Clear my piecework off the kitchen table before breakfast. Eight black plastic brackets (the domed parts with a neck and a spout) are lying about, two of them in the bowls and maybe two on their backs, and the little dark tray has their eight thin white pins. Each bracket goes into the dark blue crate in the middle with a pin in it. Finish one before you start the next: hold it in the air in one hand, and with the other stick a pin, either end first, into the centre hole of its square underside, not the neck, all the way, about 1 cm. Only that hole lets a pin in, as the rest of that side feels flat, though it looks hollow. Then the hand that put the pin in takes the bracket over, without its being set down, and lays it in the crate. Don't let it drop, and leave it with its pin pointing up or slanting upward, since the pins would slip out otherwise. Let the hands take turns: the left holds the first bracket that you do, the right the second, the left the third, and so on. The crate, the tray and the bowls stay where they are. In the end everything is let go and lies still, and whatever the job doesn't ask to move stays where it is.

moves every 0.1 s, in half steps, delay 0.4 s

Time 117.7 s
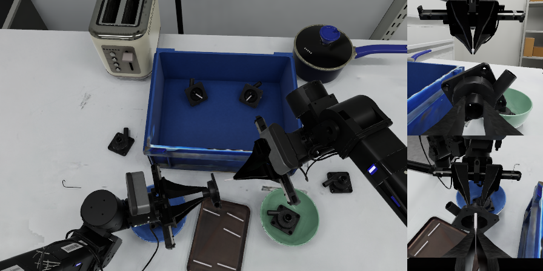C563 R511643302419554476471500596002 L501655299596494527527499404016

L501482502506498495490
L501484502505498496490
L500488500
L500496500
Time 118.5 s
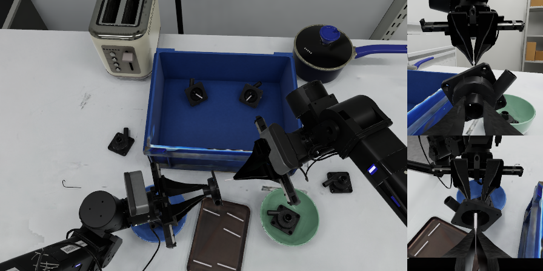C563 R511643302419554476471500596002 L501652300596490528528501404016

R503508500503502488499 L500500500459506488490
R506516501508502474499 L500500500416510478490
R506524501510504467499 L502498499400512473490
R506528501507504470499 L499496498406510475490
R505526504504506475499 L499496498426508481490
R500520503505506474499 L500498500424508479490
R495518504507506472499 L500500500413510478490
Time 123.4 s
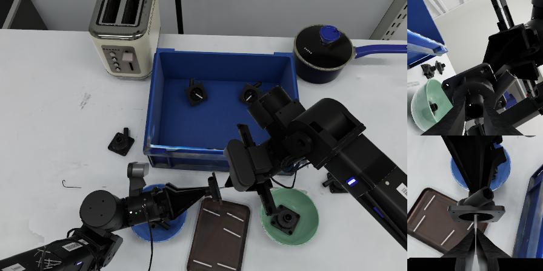C563 R507649300445582486474499597002 L502655297596494526506410456016

hold
hold
hold
hold
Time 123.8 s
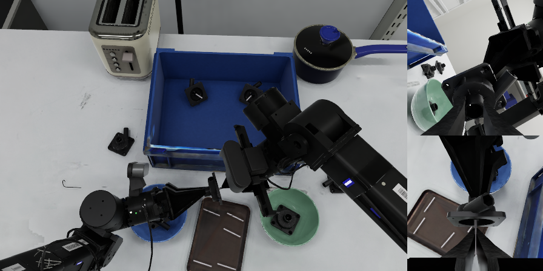C563 R506649300445582486474499597002 L502655297596494527506410456016

hold
hold
R499500498498500501540
R499500498498500501540
R500500500498500501540
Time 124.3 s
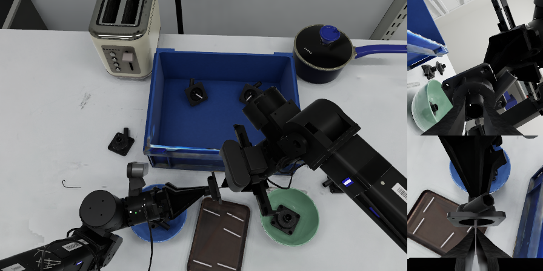C563 R506649300445582486475499597002 L502655298596494527506410456016

R502500499500500500533
R503500500500500500520
R503500500500500500508
hold
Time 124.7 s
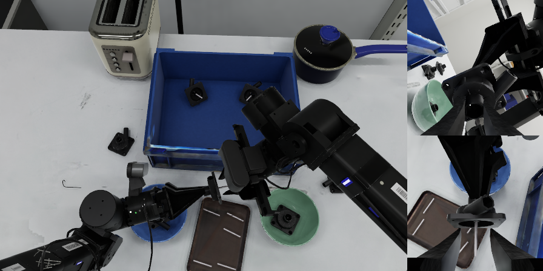C563 R505649300445582486475499597037 L502655298596494527506410456017

hold
hold
R500504500496500515509
R500506500493500528509
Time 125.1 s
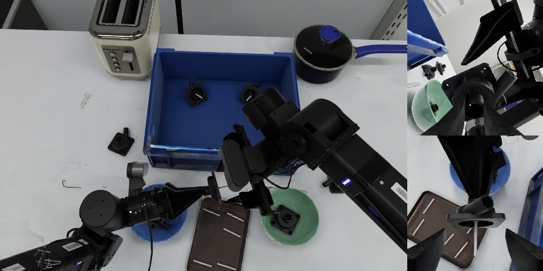C563 R505649300445582486475500597063 L502655298596494527506410456017

R491502502493498538506
R482498503496498541500
R477496500494498542500
R477494500496498541500
R480490500494498539500
R483490500493500540500
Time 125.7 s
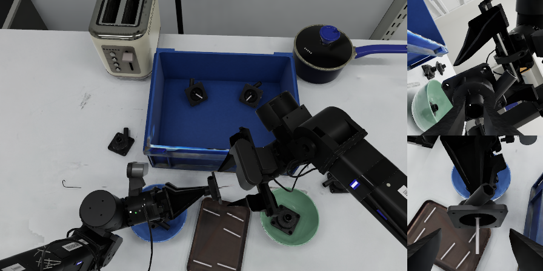C563 R506651300432571482476501597071 L502655298596494527506410456017

R486490501494500532500
R486490501496500525500
R491490502499500516460
R497494502500500507460
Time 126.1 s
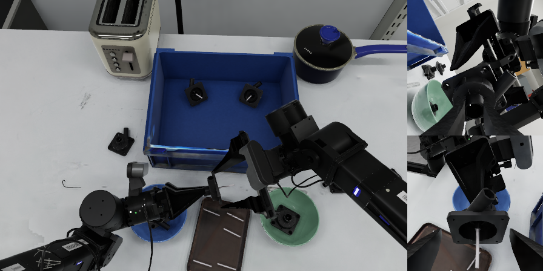C563 R503651299417551478475500597071 L502655298596494527506410456017

R500496503501500502460
R498496501501500502460
R498496501501500502460
R498496501501500502460
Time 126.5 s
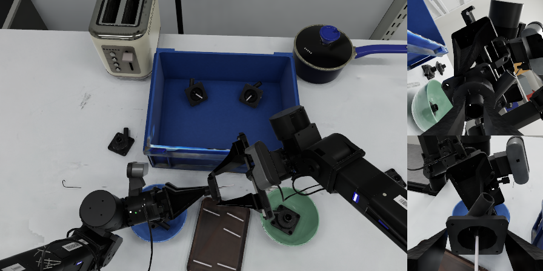C563 R502650299411539477475499597056 L502655298596494527506410456017

hold
hold
hold
hold
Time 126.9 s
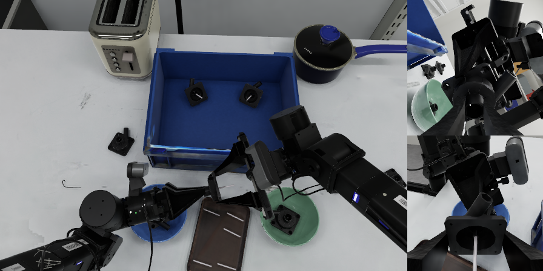C563 R502650299411538477475499597054 L502654298596494527506410456017

L500500500500500500524
L500500500500500500524
L500502500500500500519
R502504499 L500502500
R502504499
R502504499
R502504499
R515500504 L489500496
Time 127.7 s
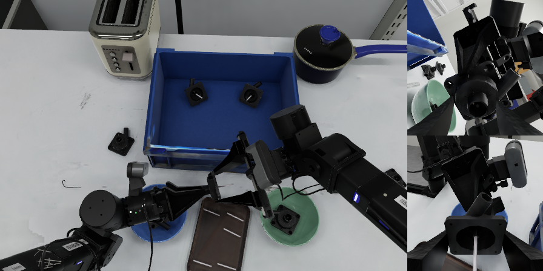C563 R501649299410537477475497597054 L502655298596494527506410456040

R528496507 L475502494
R532482516500504497490 L476504491502504503500
R530470523500506497490 L484506489506508505500
R524478545497516492490 L492514486514514512500
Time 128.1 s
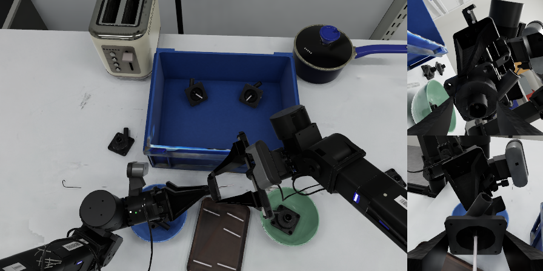C563 R502649299410538477475498597054 L501654298596493527506410456040

R519492566492526486490 L495518484522518519500
R513504558494524485490 L499516486518516517500
R509510558494524485490 L501518484518516517500
R506514568494526485490 L500520483520518517500
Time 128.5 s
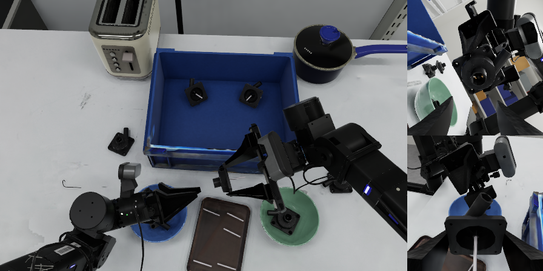C563 R507645304410539481479499598054 L498655296597494525507412453040

R504516569494526485490 L500518483519518516500
R504518572495526486490 L503522480519518516500
R505522576495528486490 L504524479520518517500
R506522571495526486490 L504522479519516516500
